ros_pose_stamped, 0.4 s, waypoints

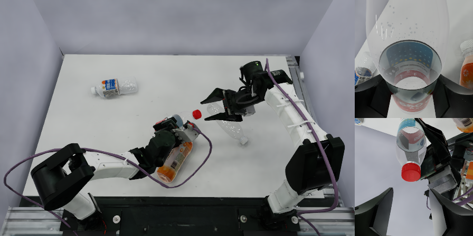R 299 -91 245, 4 71 -70, -95 -18 -24, 53. L 312 32 124, 88 -37 -29, -47 -61 -64, 52. Camera -157 9 958, 51 0 -86, 0 -100 0
right_pose: {position: {x: 0.2990, y: -0.0906, z: 0.2452}, orientation: {x: -0.740, y: 0.551, z: 0.212, w: 0.323}}
right_gripper: {position: 0.0532}
left_pose: {position: {x: 0.3118, y: 0.0320, z: 0.1243}, orientation: {x: -0.679, y: 0.431, z: -0.586, w: 0.102}}
left_gripper: {position: 0.0524}

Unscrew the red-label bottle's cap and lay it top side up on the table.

right_pose: {position: {x: 0.3007, y: -0.0645, z: 0.2229}, orientation: {x: -0.740, y: 0.555, z: 0.208, w: 0.319}}
right_gripper: {position: 0.0527}
left_pose: {position: {x: 0.3115, y: 0.0312, z: 0.1245}, orientation: {x: -0.678, y: 0.432, z: -0.586, w: 0.101}}
left_gripper: {position: 0.0108}
